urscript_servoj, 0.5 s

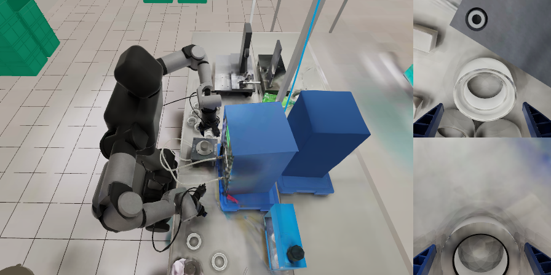R joints -29 -99 61 -117 92 -36 57, 260 -350 29, 14 23 -96, 86 -50 0, 86. L joints -88 54 -91 -112 -97 -69 -109, 321 118 65, 1 0 -100, -87 -50 -1, 76. Camera 320 -664 1143, -1 57 -82, 100 2 0
servoj([-0.5079, -1.7325, 1.0592, -2.0500, 1.6085, -0.6234, 0.9934]) # right
rq_move(41) # right
servoj([-1.5338, 0.9407, -1.5930, -1.9463, -1.7002, -1.2018, -1.8988]) # left
rq_move(65) # left

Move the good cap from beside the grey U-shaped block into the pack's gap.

servoj([-0.5181, -1.7681, 1.0462, -2.0799, 1.5817, -0.6326, 0.9927]) # right
rq_move(31) # right
servoj([-1.5229, 0.9232, -1.6096, -1.9343, -1.7180, -1.1845, -1.9073]) # left
rq_move(66) # left
